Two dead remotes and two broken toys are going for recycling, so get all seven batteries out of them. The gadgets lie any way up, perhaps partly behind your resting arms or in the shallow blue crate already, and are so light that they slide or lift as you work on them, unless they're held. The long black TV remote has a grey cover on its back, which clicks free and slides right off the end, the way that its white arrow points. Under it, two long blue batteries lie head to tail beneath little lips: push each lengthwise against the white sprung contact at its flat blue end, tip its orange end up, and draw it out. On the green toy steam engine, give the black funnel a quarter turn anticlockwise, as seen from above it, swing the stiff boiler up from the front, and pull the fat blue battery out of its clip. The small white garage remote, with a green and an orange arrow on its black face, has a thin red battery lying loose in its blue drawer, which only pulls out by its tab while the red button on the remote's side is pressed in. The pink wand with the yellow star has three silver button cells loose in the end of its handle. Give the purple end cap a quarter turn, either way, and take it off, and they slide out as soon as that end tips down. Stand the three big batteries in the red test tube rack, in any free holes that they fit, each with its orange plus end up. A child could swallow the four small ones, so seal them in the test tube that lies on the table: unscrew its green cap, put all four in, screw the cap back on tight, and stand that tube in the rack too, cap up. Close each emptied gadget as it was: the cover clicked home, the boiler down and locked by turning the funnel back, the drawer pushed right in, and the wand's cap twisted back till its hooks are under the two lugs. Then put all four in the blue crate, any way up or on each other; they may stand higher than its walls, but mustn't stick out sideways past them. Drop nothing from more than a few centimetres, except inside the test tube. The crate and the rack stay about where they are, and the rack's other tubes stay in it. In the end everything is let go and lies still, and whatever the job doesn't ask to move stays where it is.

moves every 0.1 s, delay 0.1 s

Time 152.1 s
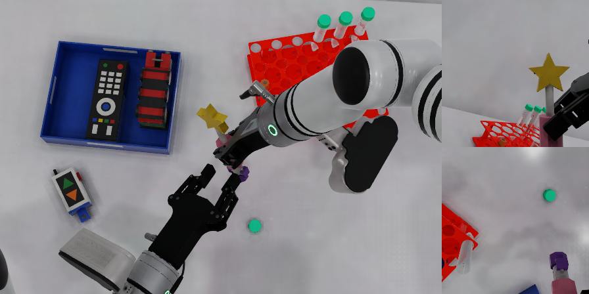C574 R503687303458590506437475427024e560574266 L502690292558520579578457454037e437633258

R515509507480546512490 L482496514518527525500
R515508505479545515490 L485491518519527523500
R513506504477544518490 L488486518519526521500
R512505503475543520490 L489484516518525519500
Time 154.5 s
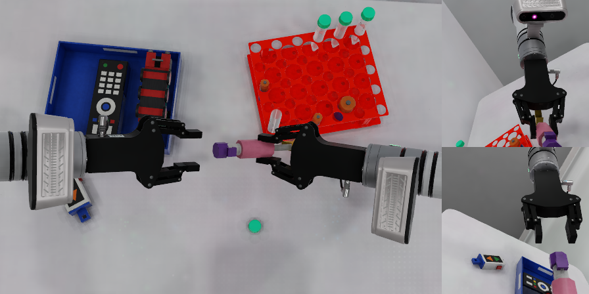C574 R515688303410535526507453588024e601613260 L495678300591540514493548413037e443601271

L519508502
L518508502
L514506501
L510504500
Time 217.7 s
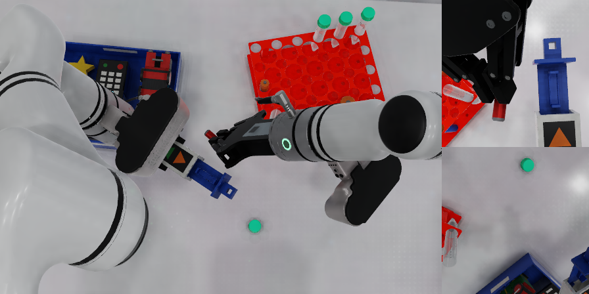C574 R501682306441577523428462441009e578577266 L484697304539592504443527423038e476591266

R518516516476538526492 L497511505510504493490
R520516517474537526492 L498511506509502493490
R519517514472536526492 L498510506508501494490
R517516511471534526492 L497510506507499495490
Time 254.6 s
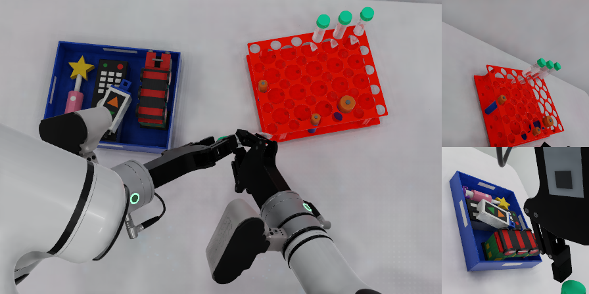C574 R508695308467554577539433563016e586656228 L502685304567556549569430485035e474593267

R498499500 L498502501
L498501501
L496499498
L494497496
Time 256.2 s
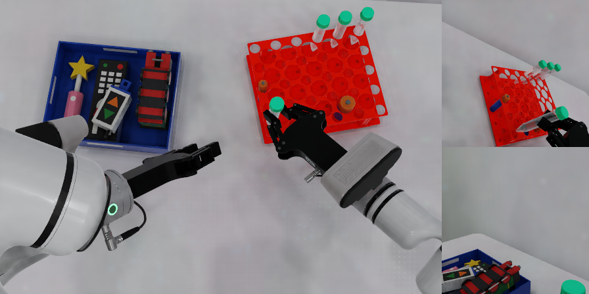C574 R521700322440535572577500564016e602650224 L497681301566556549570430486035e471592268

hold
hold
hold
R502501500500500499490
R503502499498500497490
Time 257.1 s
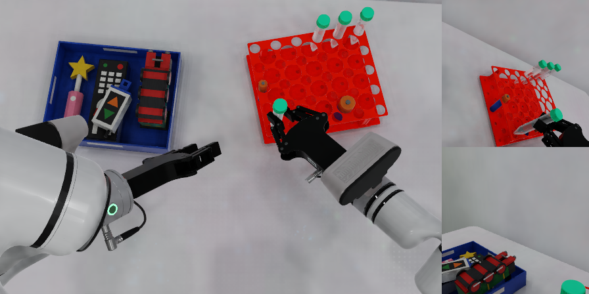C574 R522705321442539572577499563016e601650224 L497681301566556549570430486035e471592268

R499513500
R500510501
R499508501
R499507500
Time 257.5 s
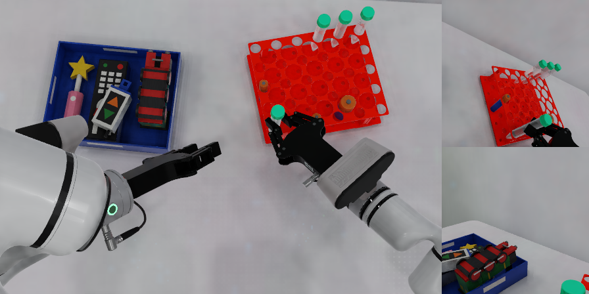C574 R522710321442539572577499563016e598652224 L497681301566556549570430486035e471592268

R499507500
R500505501
R499505501
R499505501
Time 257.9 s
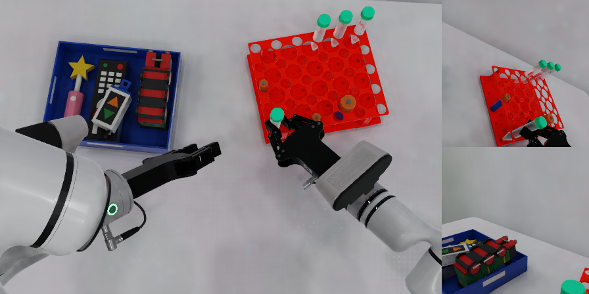C574 R522712321442539572577499563016e596653224 L497681301566556549570430486035e471592268

R499503500500500500514
R499500500500500500512
R499499501500500500510
hold
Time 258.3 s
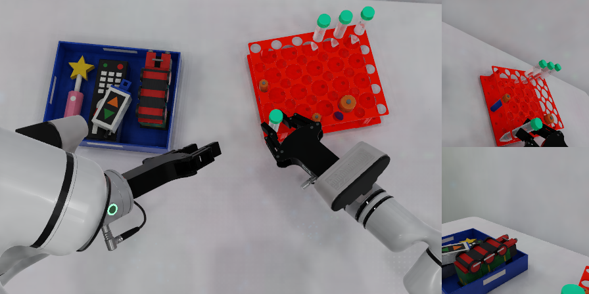C574 R522713321442539572577499563026e596653224 L497681301566556549570430486035e471592268

hold
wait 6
R503497497
R505494493
R512489485
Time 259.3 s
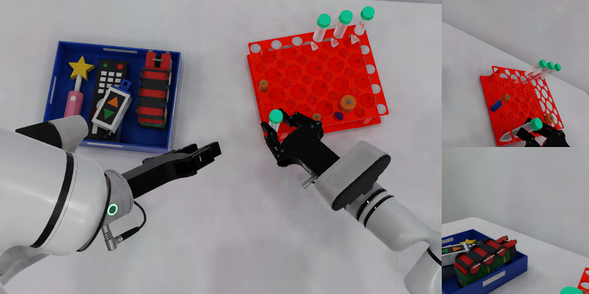C574 R522711321442538572577499563026e598652222 L497681301566556549570430486035e471592268

R518485478
R520477478500500499537
R519472480500500499537
R515471483500500500525
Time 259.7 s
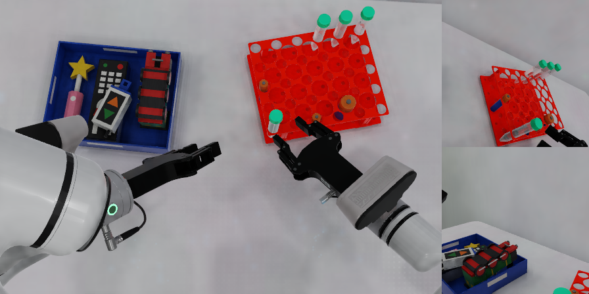C574 R528702313442538572577498563056e606648216 L497681301566556549570430486035e471592268

R514476484499500500507
R510484488
R507490492
R504497496
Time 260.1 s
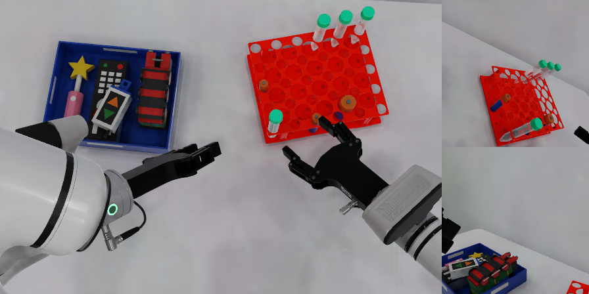C574 R532694309442538572577499563062e613643212 L497681301566556549570430486035e471592268

R501499498
hold
hold
hold
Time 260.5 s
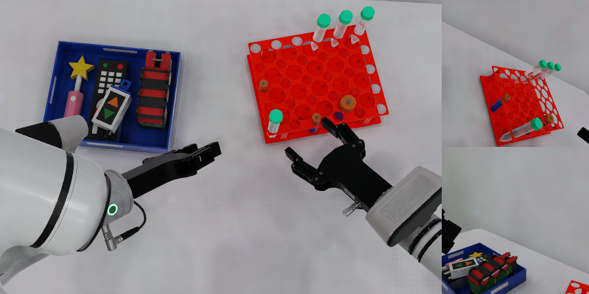C574 R532694308442539572577499564062e614642211 L497681301566556549570430486035e471592268

hold
hold
hold
hold
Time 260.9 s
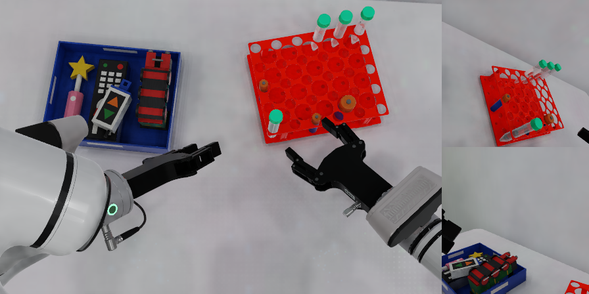C574 R532694308442539572577499563062e614642211 L497681301566556549570430486035e471592268

hold
hold
hold
hold
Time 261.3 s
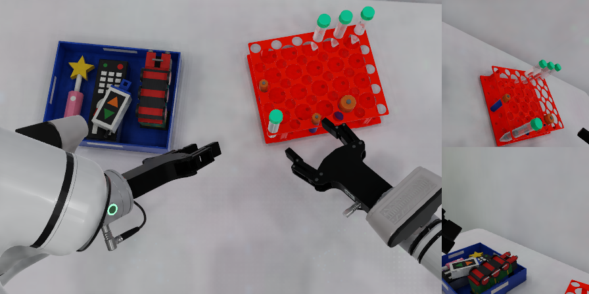C574 R532694308442539572577499563062e614642211 L497681301566556549570430486035e471592268

hold
hold
hold
hold
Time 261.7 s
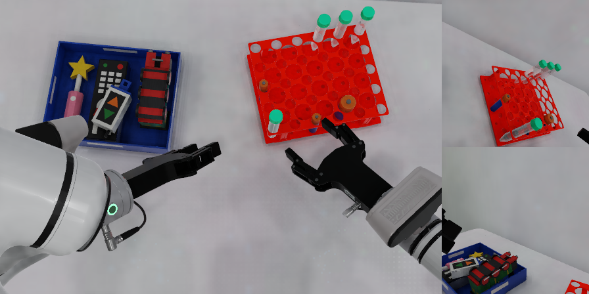C574 R532694308442539572577499563062e614642211 L497681301566556549570430486035e471592268

done
